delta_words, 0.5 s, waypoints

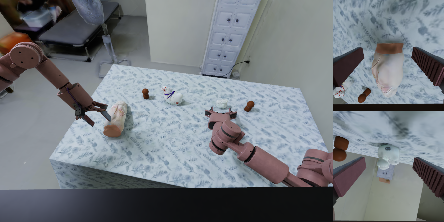R 275 624 507, 33 43 84, -94 20 26, 78. L -274 558 377, 38 91 -14, -92 38 -2, 81. Base. Head 0 52. Camera 671, 0 79 62, 100 0 0

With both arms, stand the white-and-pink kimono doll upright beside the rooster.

R right 0 tipaway 0 open 1 L right 17 down 52 near 11 tipnear 2 open 1
